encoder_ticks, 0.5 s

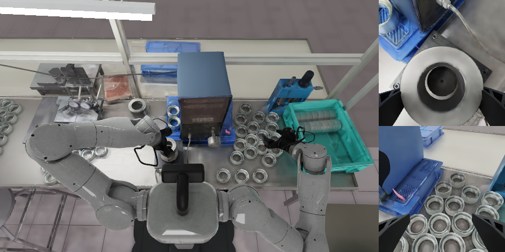R joints 44 40 -26 -119 43 50 47, 357 -413 214, 74 32 -59, 37 -93 -3, 80. L joints 120 51 -124 -133 -134 38 12, 311 90 168, 18 -23 -96, -77 -64 1, 80. Camera -155 -14 1159, 51 -1 -86, 0 -100 1
2546,2505,1752,694,2537,2621,2584,80,3410,2628,643,533,520,2481,2190,80

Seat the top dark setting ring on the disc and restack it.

2546,2505,1752,694,2537,2621,2584,80,3380,2603,652,603,579,2552,2103,57
